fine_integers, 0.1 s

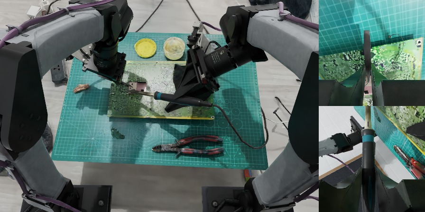R 246 -52 135, -20 82 -53, -1 -54 -84, 21. L 333 126 46, 4 23 -97, 97 -26 -2, 8. Camera 23 -8 631, 36 1 -93, 1 -100 -1
24639,-5182,13468,-21370,-1095,2218,2117,33307,12562,4574,-23577,-17995,-2608,803

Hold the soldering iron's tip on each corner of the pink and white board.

24647,-4938,13667,-21559,289,3052,7,33315,12559,4591,-23549,-18017,-2592,4
